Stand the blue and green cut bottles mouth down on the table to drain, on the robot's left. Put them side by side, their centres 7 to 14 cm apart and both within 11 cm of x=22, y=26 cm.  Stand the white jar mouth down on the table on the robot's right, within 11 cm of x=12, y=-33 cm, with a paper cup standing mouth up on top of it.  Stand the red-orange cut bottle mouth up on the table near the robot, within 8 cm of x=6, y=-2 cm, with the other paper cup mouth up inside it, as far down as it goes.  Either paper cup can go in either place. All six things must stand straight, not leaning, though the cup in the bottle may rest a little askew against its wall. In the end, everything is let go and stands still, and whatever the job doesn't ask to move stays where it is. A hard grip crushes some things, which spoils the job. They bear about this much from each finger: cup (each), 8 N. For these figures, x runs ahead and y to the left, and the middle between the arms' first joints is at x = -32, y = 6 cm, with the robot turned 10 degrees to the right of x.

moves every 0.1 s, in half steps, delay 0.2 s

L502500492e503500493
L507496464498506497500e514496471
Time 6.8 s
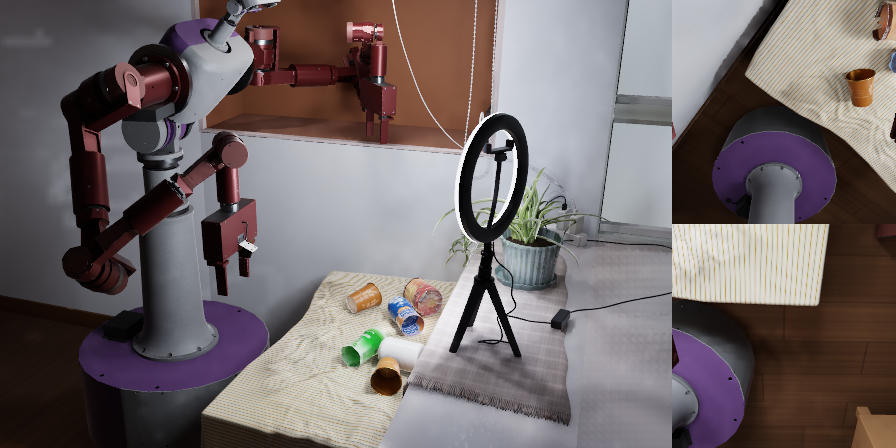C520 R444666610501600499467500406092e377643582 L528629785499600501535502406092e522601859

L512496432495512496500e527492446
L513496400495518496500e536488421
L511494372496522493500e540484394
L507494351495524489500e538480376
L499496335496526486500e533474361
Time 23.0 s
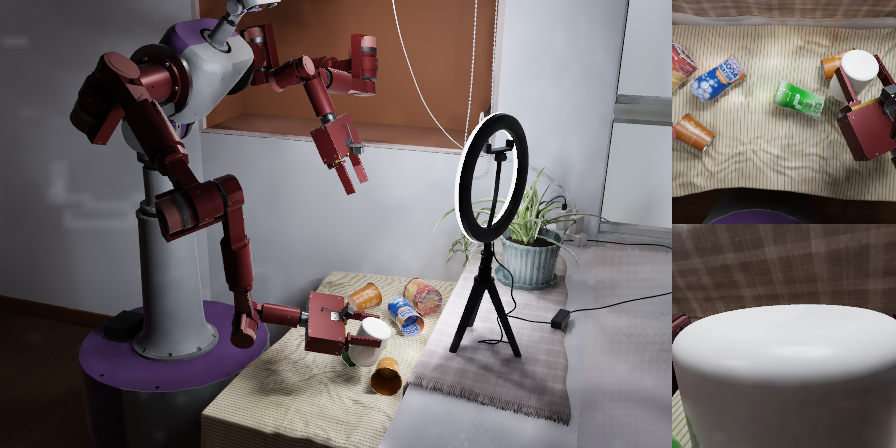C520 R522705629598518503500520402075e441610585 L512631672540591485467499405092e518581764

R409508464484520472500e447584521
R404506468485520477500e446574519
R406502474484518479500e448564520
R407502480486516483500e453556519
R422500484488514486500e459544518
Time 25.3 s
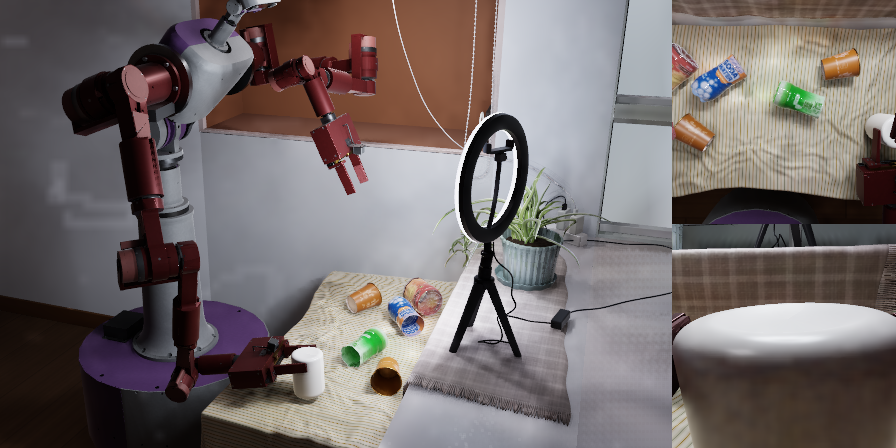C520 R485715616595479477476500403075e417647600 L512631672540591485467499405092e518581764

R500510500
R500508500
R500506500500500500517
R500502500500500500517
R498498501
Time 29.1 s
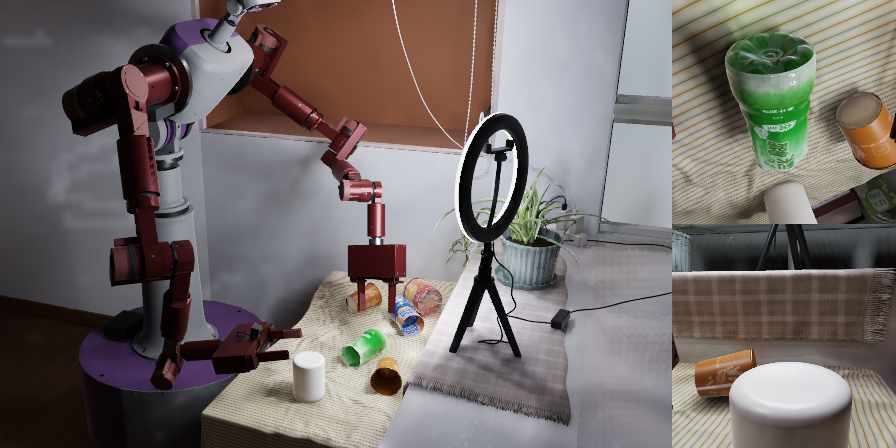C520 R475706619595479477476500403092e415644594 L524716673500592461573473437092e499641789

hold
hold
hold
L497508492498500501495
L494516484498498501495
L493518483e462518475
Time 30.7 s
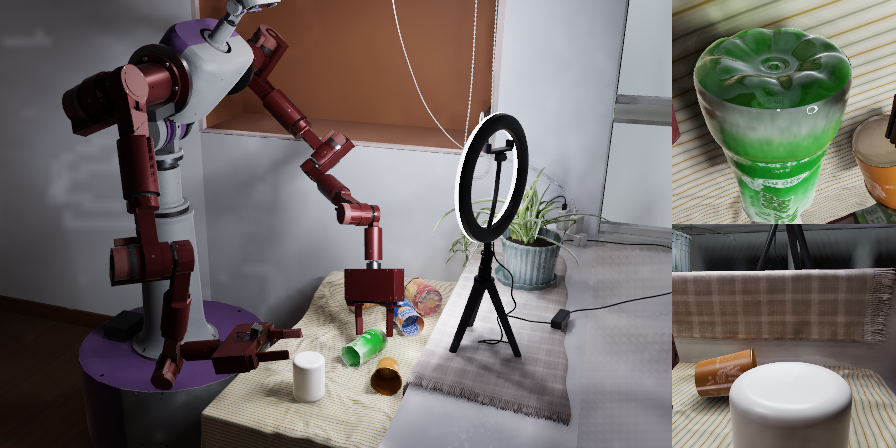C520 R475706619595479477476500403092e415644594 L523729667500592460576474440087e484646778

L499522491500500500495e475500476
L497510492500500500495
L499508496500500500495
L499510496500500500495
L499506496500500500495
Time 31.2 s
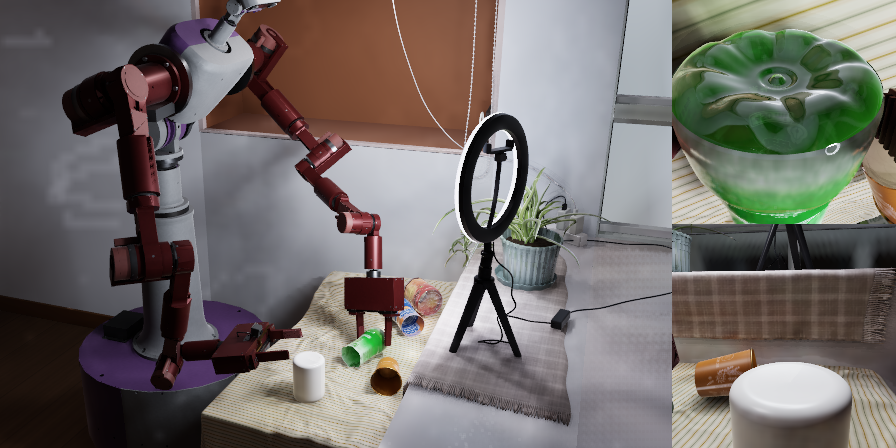C520 R475706619595479477476500403092e415644594 L523733664501592460576473440078e481645773

L499500498500500500495
L500500500500500500495
L500500500500500500495
hold
hold
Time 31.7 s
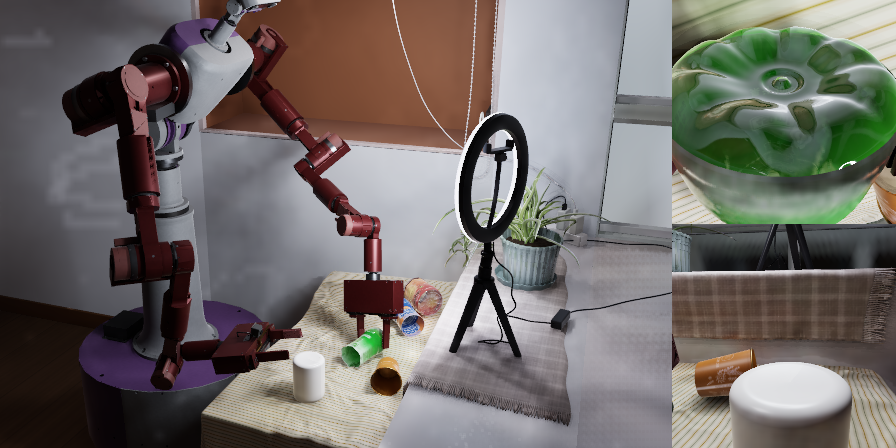C520 R475706619595479477476500403092e415644594 L522735664500592460576474440069e480645772

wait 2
L500500500500500500495
L500500500500500500495
L501490502500500500495
L501480502500500500509
L500476500
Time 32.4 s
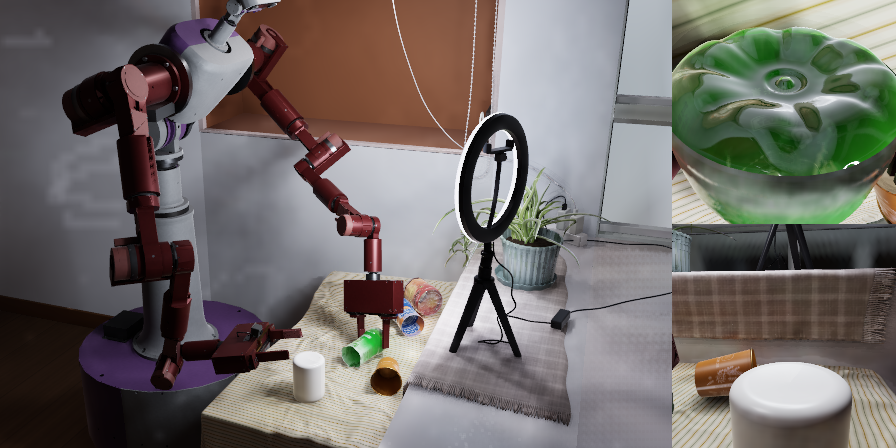C520 R475706619595479477476500403092e415644594 L522734664500592460576474440068e480645772

L501478502
L498478501
L501478502
L501478502
L501476502
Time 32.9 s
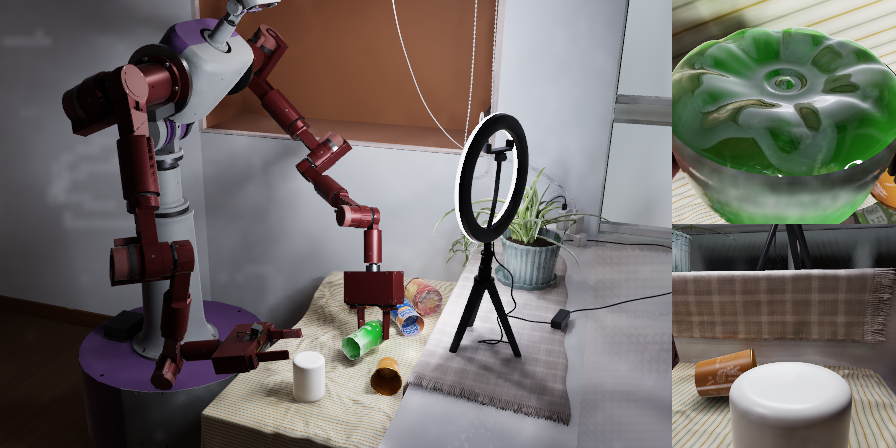C520 R475706619595479477476500403092e415644594 L522728664501592460575473440068e482645774

L500488500
hold
hold
hold
L488500496494498506500e494506506
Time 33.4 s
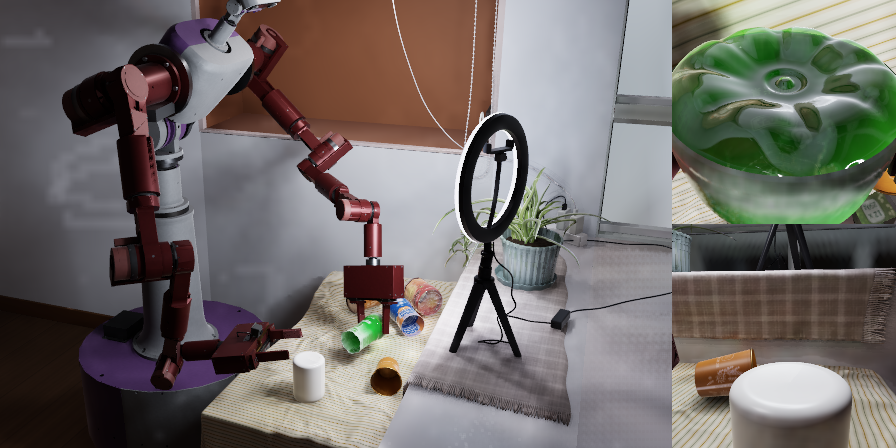C520 R475706619595479477476500403092e415644594 L522724664500592460575473440068e482646776

L453502483485488524500e480518513
L414498468475476545500e462530518
L396484459463464563500e443540526
L405464458455452578500e429546535
L433446468454444586500e420544539
L478434488452438587500e413542543
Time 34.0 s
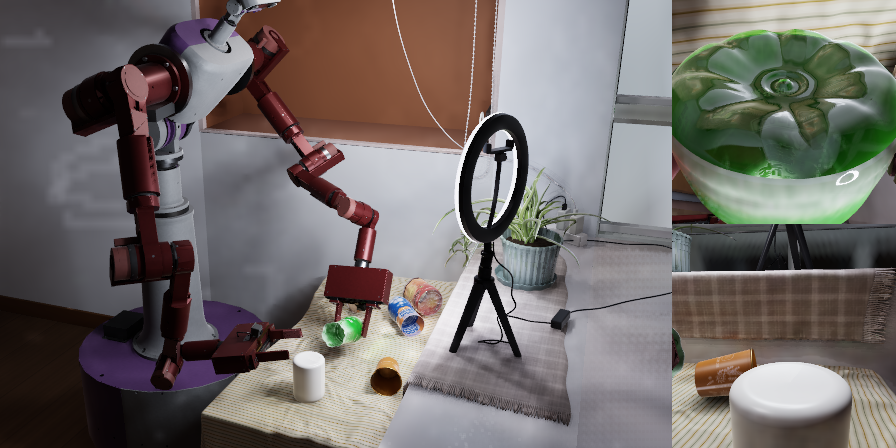C520 R475706619595479477476500403092e415644594 L504721656479575437593495463068e473652780

L524436518454432586500e409538548
L564452549459432580500e414530547
L583472575464436569500e422522542
L586492590470444556500e432516538
L571502582479458540500e449508529
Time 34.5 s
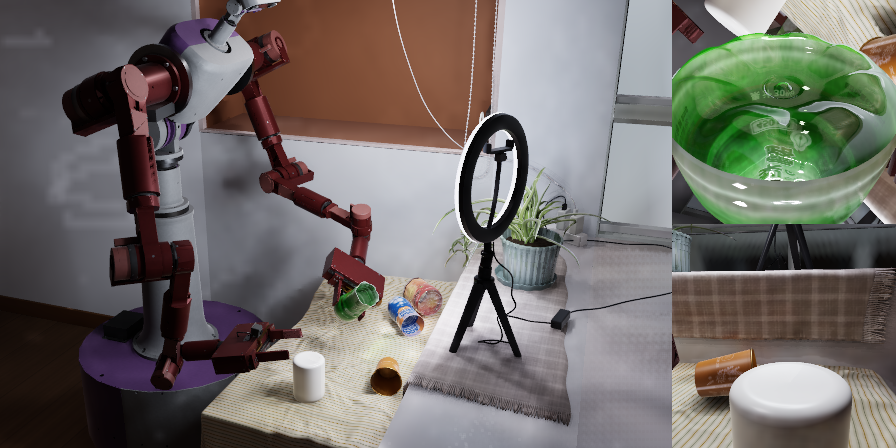C520 R475706619595479477476500403092e415644594 L509705659491523403578562508068e451662791

L544506555489476524500e471504517
L514504522496492508500e490502507
hold
hold
hold
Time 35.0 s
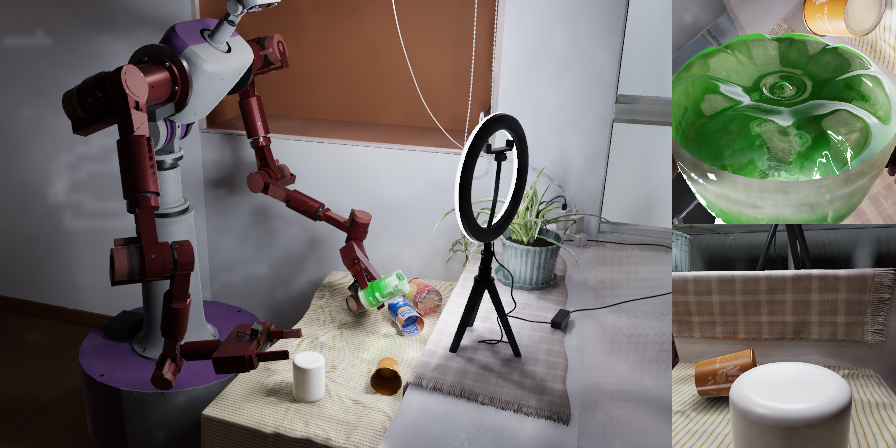C520 R475706619595479477476500403092e415644594 L522705674514511401556581517068e441664797

hold
L503498501498498501500e497500499
L509490503494494506500e491500501
L516478506489488512500e485500503
L524468511485482517500e477502505
L532462520479476523500e471502507
L540460531476472528500e467500508
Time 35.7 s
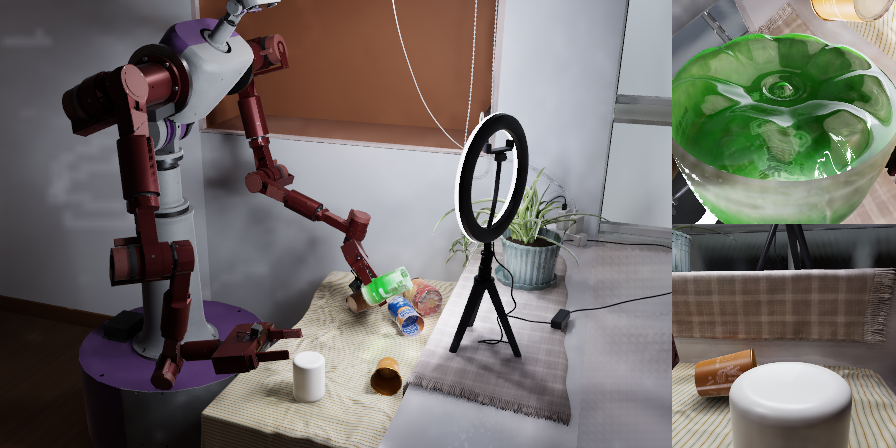C520 R475706619595479477476500403092e415644594 L525701675519506402550585515068e439664797

L545460542472470533500e462500508
L552460557467466537500e458498509
L556464571464464540500e453496509
L556474585462462544500e451496509
L556484599460460548500e447494511
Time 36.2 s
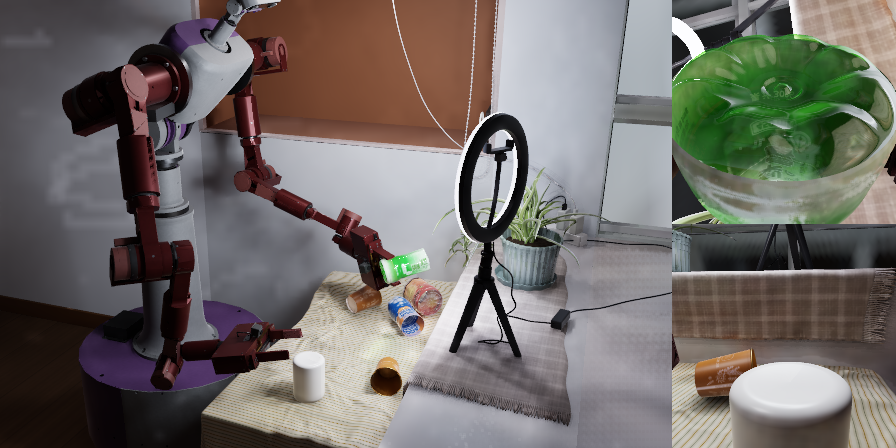C520 R475706619595479477476500403092e415644594 L537690686548491413519598500068e430664800

L551494610458462549500e447492511
L544506620455462549500e447490511
L535520628454460550500e446488512
L523530629453462548500e446486512
L512538627453464545500e447484511
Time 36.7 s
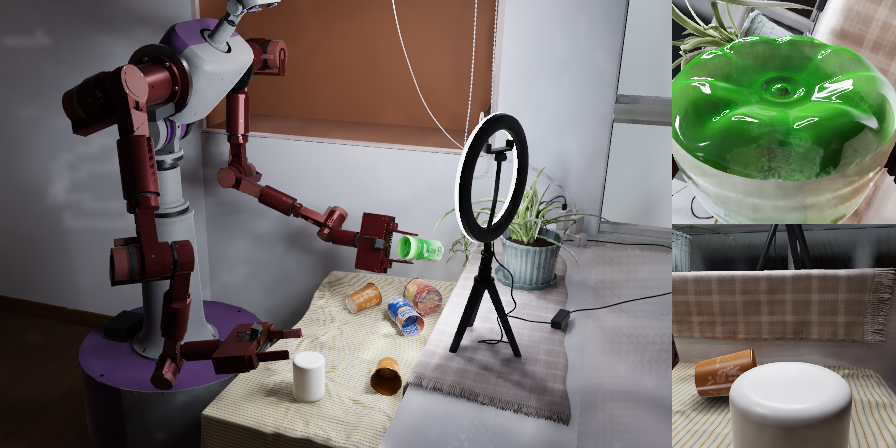C520 R475706619595479477476500403092e415644594 L552688716581491442482590460068e416662802

L502546623453466545500e449484510
L491550616452468544500e450482512
L481550609456468541500e452482510
L476548595458472538500e458482509
L471544584459476532500e461482507
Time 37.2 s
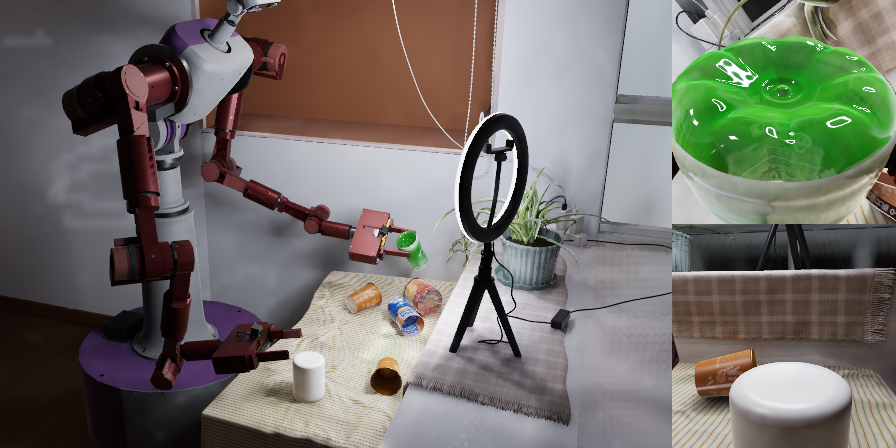C520 R475706619595479477476500403092e415644594 L553698749596510472471550419068e402658805

L469540573464478529500e466482506
L469534559468480524500e470484505
L473528547472482519500e474486505
L477522534478488514500e482490505
L482514524483492511500e486492504
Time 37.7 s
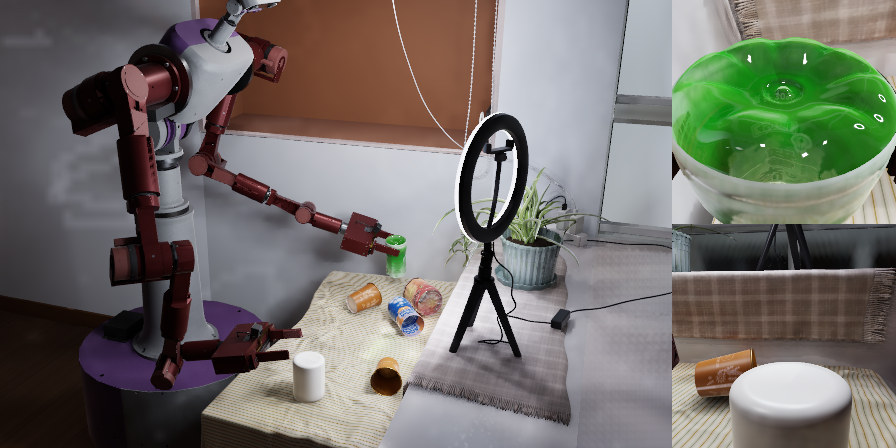C520 R475706619595479477476500403092e415644594 L546709769595529486483511402068e393653807

L490508514493496507500e491494501
L496504505e497498499
hold
hold
hold
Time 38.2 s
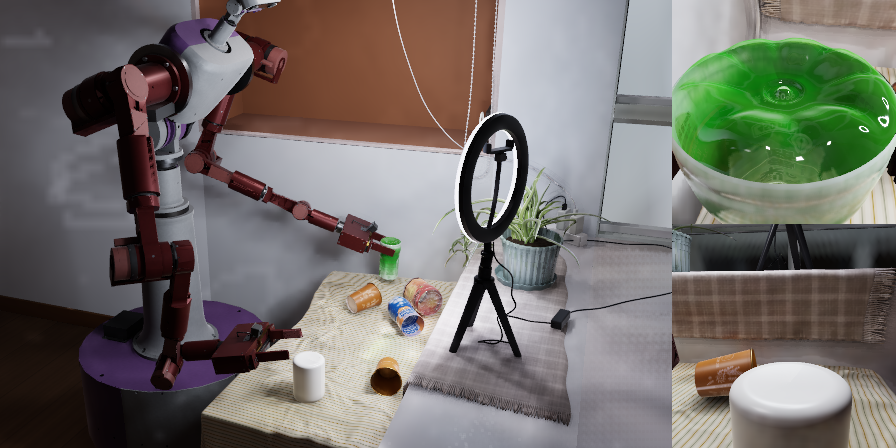C520 R475706619595479477476500403092e415644594 L543711773593535488488500401068e390652808

hold
L502508499
L501516497500498500500
L501518497
L502518499
L500516500
L500514500
L500510500e508508519
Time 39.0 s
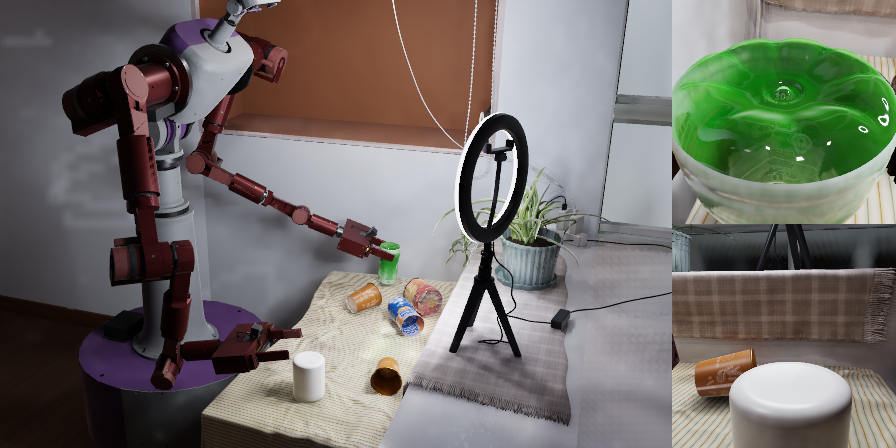C520 R475706619595479477476500403092e415644594 L542716773593536489489500401068e391652807

L500506500e508508519
L501506502496498501524
L500502500500500500524
L497498499500500500506
L497496499
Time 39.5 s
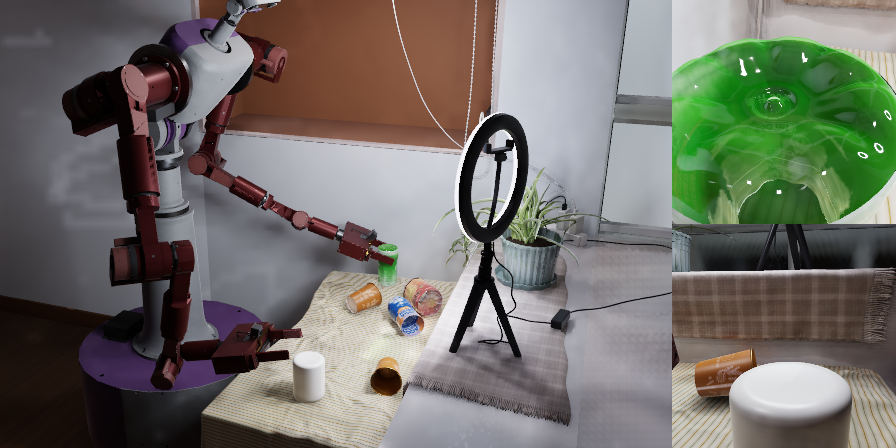C520 R475706619595479477476500403092e415644594 L543718774593535490489500401089e392653810

L491488501
L485482503e486492514
L482482502e481492515
L481482501
L482480502
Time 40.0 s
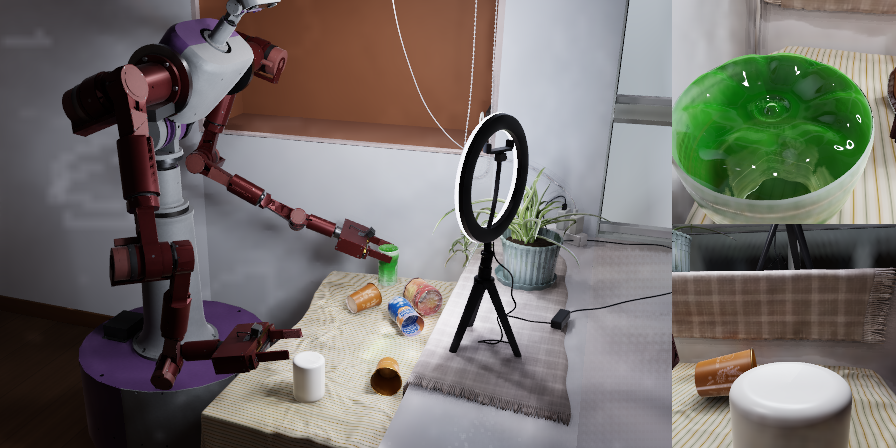C520 R475706619595479477476500403092e415644594 L540715773593535489488500401092e390652811

L482482502
L481482503
L481480503
L482480502
L482482502
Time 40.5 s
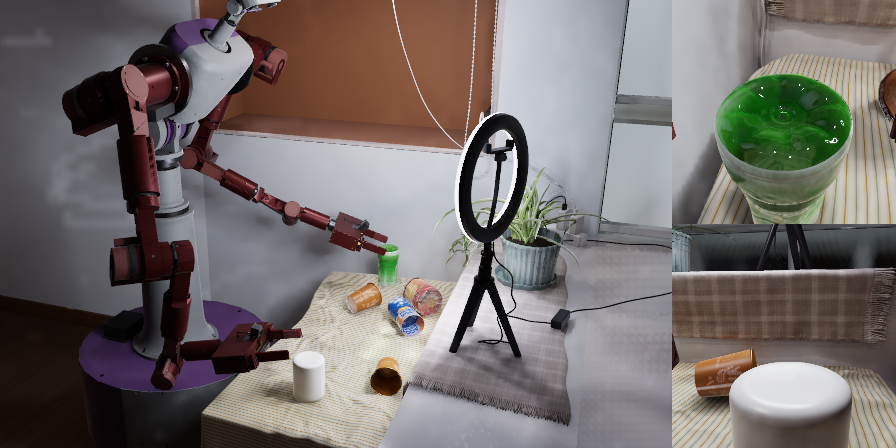C520 R475706619595479477476500403092e415644594 L536709775593535490489500401092e385649811

L489490502
hold
hold
hold
L504498492503504501500e504502502
